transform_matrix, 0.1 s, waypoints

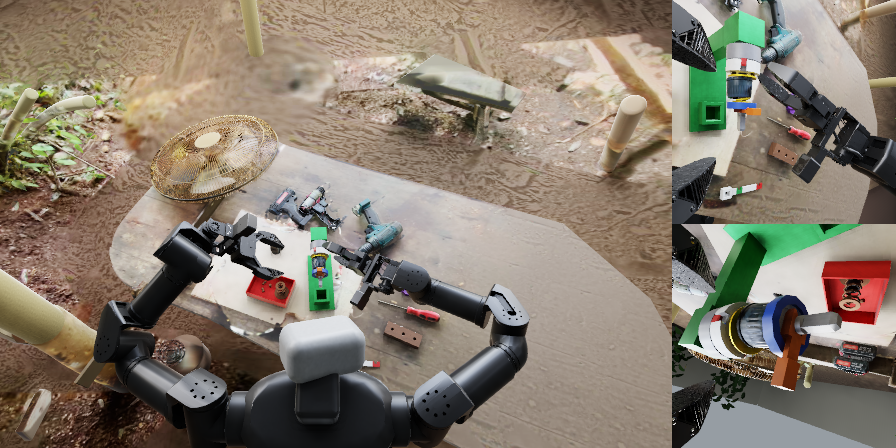R 538 -14 197, 54 76 -35, -2 42 91, 86. L 444 115 297, 5 -76 -64, -100 -7 0, 84. Camera -123 -17 1357, 55 -2 -83, 0 -100 2
right matrix: -0.838 -0.019 0.545 0.538 0.487 0.423 0.764 -0.014 -0.245 0.906 -0.346 0.197; gripper: 0.086
left matrix: 0.044 -0.998 0.049 0.444 -0.641 -0.066 -0.765 0.115 0.766 0.002 -0.643 0.297; gripper: 0.084

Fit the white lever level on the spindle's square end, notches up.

right matrix: -0.840 -0.015 0.542 0.534 0.484 0.428 0.763 -0.020 -0.244 0.904 -0.352 0.197
left matrix: 0.037 -0.998 0.053 0.444 -0.640 -0.064 -0.766 0.114 0.768 -0.005 -0.641 0.297; gripper: 0.085
